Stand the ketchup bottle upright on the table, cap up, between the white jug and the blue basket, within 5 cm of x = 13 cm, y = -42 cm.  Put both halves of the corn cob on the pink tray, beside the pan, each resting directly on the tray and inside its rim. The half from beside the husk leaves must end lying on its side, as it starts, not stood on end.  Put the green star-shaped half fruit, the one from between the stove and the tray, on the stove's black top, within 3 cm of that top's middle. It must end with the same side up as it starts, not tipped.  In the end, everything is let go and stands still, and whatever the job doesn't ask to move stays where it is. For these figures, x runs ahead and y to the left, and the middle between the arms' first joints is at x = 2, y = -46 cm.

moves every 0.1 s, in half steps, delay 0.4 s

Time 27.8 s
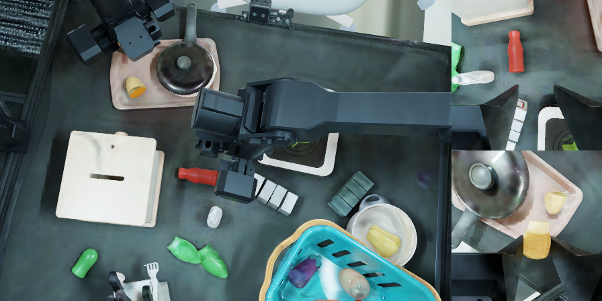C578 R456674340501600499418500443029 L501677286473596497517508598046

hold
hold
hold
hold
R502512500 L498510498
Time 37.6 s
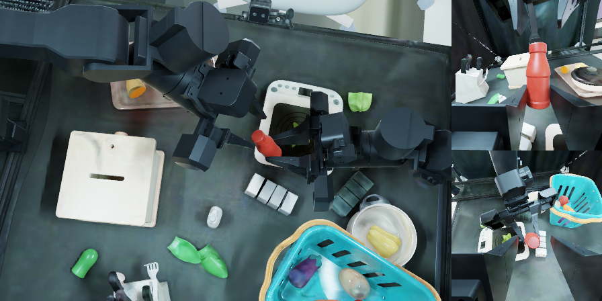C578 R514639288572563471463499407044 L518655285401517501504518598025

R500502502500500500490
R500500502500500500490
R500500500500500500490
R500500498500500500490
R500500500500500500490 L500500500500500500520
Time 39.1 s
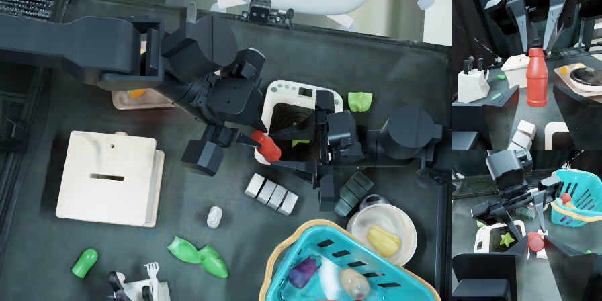C578 R515644287572563470463499407017 L519654285401517501504519598044

L516490500
R496492502 L517488504
R492484503 L521486508
R490478505 L523484510
R490478503 L523484508
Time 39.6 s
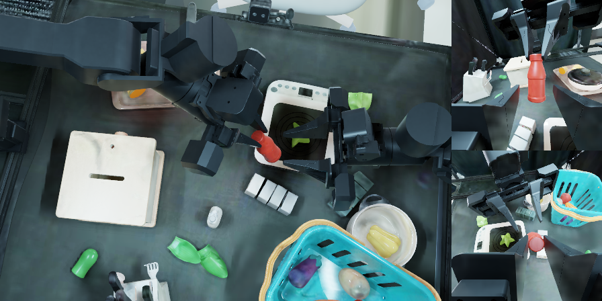C578 R515644287572563470463499407017 L524651285401517501504519598044

R490478505 L521484508
R490480503 L521486508
R494486501 L515492505
R498496500 L506496501
hold
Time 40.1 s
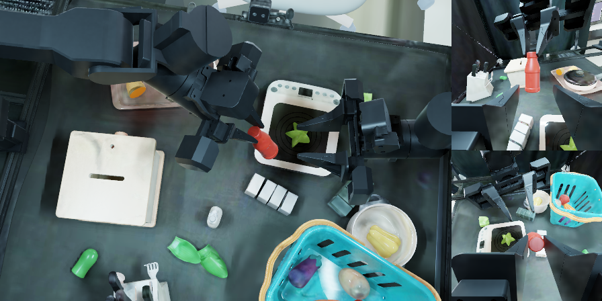C578 R514640288572563470463499407017 L529647287401517501505519598044

hold
hold
R505514487501500506500
R515548452504502520500
R523590407508502535500
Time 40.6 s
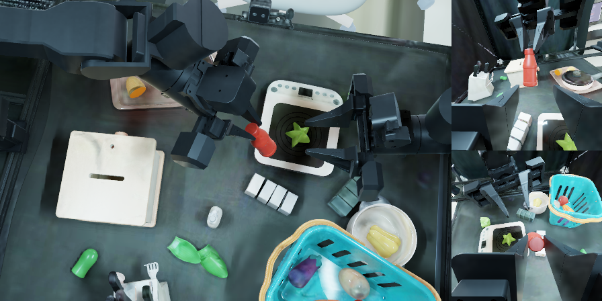C578 R513638288572563470463499407017 L532645288401517501504519598044

R518622378515502547500
R505630369521504546500
R493614388522504536500
R488576427516502522500
R495532470507500509500
R500504496
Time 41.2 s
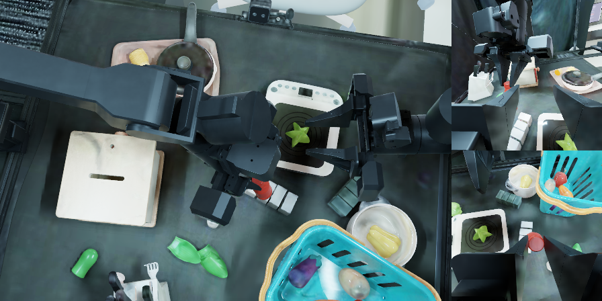C578 R516653272556578473461496408017 L532645288401517501504519598044

hold
hold
hold
hold
R500512500
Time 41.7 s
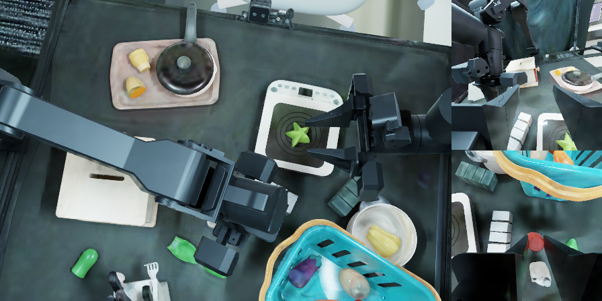C578 R514670257540590482460500408017 L532645288401517501504519598044

R500524500
R502528500
R502530500
R502518500
R500508500
hold
R500502500500500500520
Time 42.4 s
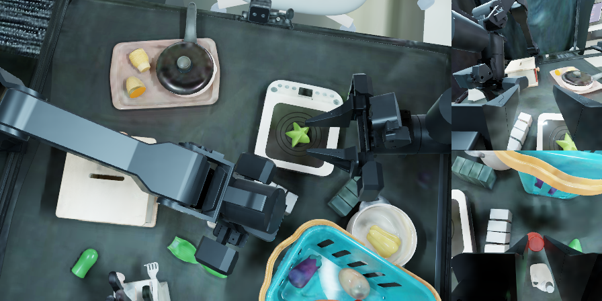C578 R514674257541590482460500408017 L532645288401517501504519598044

R500504500500500500520
R500504500500500500512
hold
R496488502
R490478505
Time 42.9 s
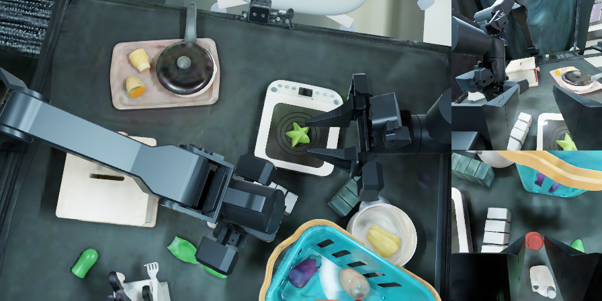C578 R514675257541590482460500409032 L532645288401517501504519598044

R494482503
R494482503
R492478505
R490470505
R490470505
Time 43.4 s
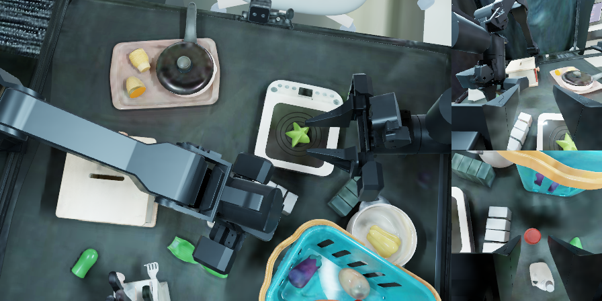C578 R513673257541590482460500408036 L532645288401517501504519598044

R494470503
R498470502
R500480500
R500492500
hold
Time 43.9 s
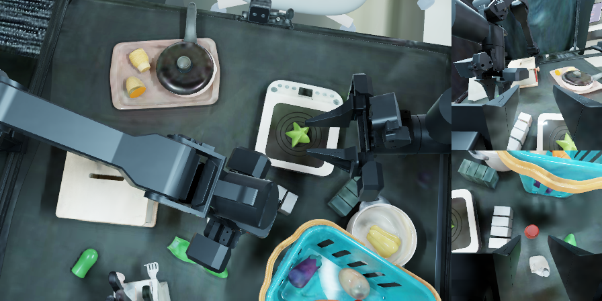C578 R511668258541590482460500408036 L532645288401517501504519598044

hold
hold
hold
hold
hold
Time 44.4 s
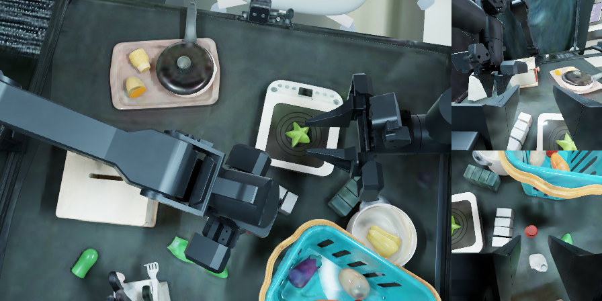C578 R511664258541590482460500408036 L532645288401517501504519598044

hold
hold
hold
hold
hold
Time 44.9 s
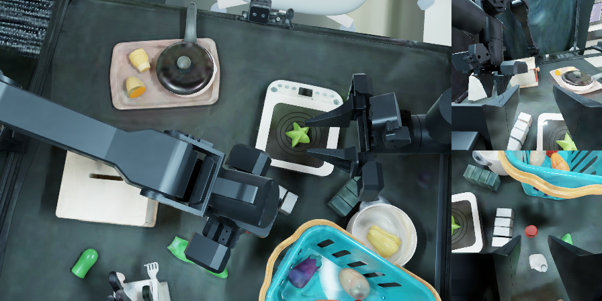C578 R511664258541590482460500408036 L532645288401517501504519598044

hold
hold
hold
hold
hold
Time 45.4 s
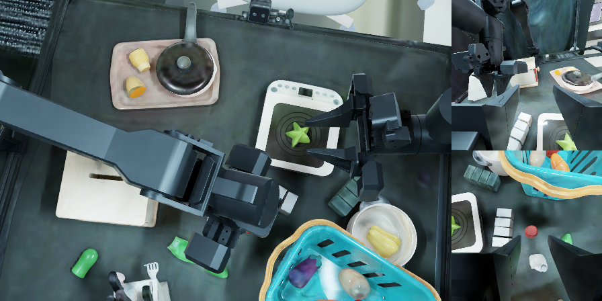C578 R511664258541589482460500408036 L532645288401517501504519598044

done
